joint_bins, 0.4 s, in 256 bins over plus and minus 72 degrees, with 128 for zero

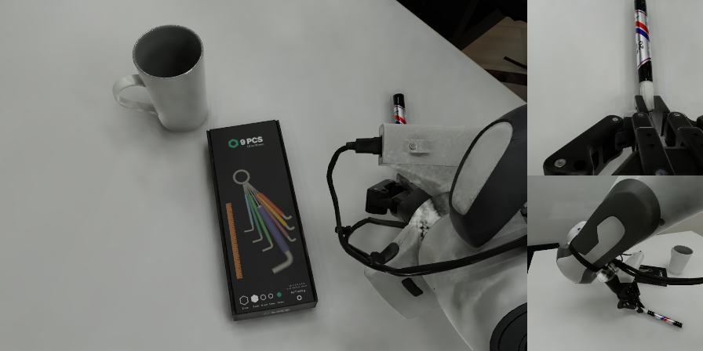R joints 36 63 -12 -73 -1 96 -18, 507 199 19, -47 -48 -74, -71 70 0, 14. Camera 824 280 576, -30 -34 -89, -75 67 0

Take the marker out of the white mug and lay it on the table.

128 128 128 128 128 128 128 1
